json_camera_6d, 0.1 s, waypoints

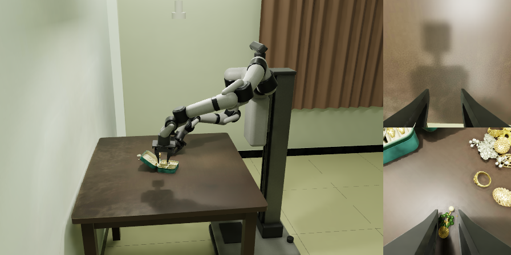R -119 147 1973, -42 85 -31, -76 -15 63, 21. L -132 156 1606, -7 93 37, 100 4 9, 34. Camera 831, 0 -94 -34
{"right": {"position": [-0.119, 0.147, 1.973], "rotation": [-0.489, -0.503, -0.712, -0.764, -0.146, 0.628], "gripper": 0.021}, "left": {"position": [-0.132, 0.156, 1.606], "rotation": [-0.067, -0.371, 0.926, 0.995, 0.043, 0.089], "gripper": 0.034}}

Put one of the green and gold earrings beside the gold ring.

{"right": {"position": [-0.119, 0.144, 1.973], "rotation": [-0.490, -0.500, -0.714, -0.761, -0.154, 0.630], "gripper": 0.028}, "left": {"position": [-0.132, 0.155, 1.606], "rotation": [-0.065, -0.372, 0.926, 0.995, 0.045, 0.088], "gripper": 0.035}}
